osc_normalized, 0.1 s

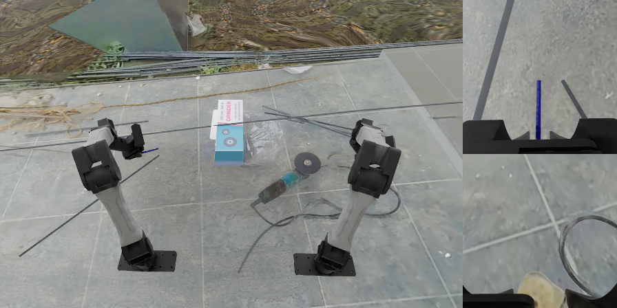R 370 -531 23, -13 -63 -76, -98 21 0, 74. L 457 445 7, 41 -46 -79, -90 -35 -26, 29. Camera -198 -22 946, 57 4 -82, 3 -100 -3

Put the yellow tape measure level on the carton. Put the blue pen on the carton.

[0.000, 0.000, 0.000, 0.000, 0.000, 0.000, -0.97, -0.001, 0.003, 0.002, 0.000, 0.000, 0.000, 0.27]
